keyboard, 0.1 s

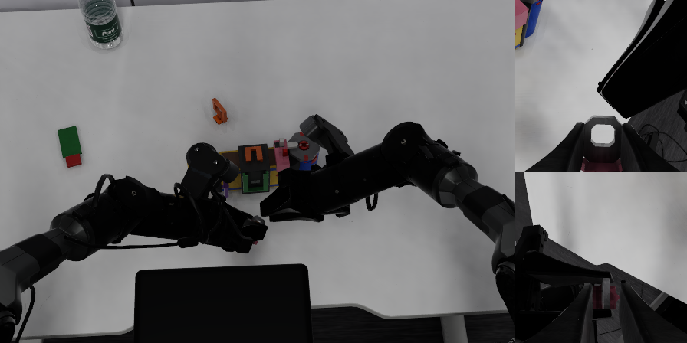R 22 981 432, -79 61 -5, 61 79 3, 18. L -7 999 412, 72 68 18, 60 -46 -65, 23. Camera 1144, 0 89 45, 100 0 0

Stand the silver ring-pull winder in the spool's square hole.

R> a2 f1 x1 L> x11
